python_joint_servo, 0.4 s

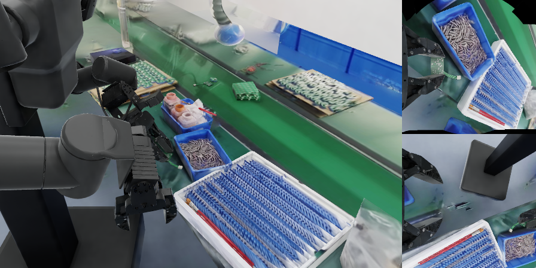R joints -106 -99 123 -120 -7 2 70, 295 -352 150, -8 30 -95, 96 27 0, 79. L joints 20 5 -33 -138 27 73 44, 290 -2 60, 60 -16 -79, -24 -97 1, 43. Camera 415 -842 736, -1 82 -58, 100 2 1
right.servo_j([-1.844, -1.735, 2.150, -2.095, -0.128, 0.040, 1.223])
right.gripper.move(0.079)
left.servo_j([0.357, 0.085, -0.582, -2.416, 0.472, 1.269, 0.774])
left.gripper.move(0.043)

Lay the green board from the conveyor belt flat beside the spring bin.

right.gripper.move(0.080)
left.servo_j([0.339, 0.163, -0.620, -2.273, 0.485, 1.082, 0.780])
left.gripper.move(0.000)
